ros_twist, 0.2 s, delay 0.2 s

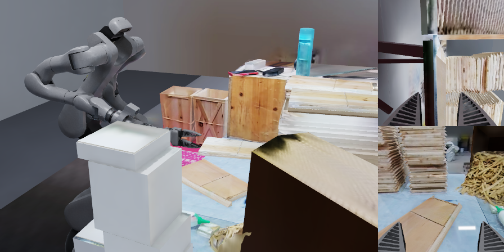R 340 -250 193, 93 2 -36, 1 -100 -2, 119. L 337 253 7, 100 -9 -1, 1 -1 100, 60. Camera 980 -1668 833, -32 88 -34, 94 34 0

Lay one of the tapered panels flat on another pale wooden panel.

right_twist: {linear: {x: 0.000, y: 0.000, z: 0.000}, angular: {x: 0.00, y: 0.00, z: 0.00}}
right_gripper: {position: 0.119}
left_twist: {linear: {x: 0.049, y: -0.006, z: 0.003}, angular: {x: 0.00, y: 0.00, z: 0.00}}
left_gripper: {position: 0.059}
